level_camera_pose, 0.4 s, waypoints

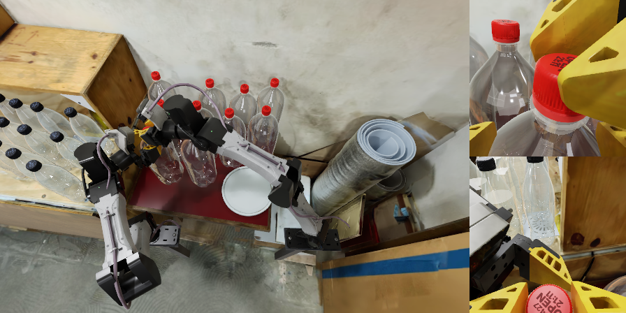R -268 561 406, -91 34 25, 27 1 96, 29. L -273 618 407, 64 9 77, 77 -12 -63, 72. Camera 913, 1 87 49, 100 -1 0
R433640352409534525527501596029 L432654352564509577577488437072

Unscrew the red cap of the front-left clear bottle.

R432640353407532516517500599048 L431656353562510577578485439069
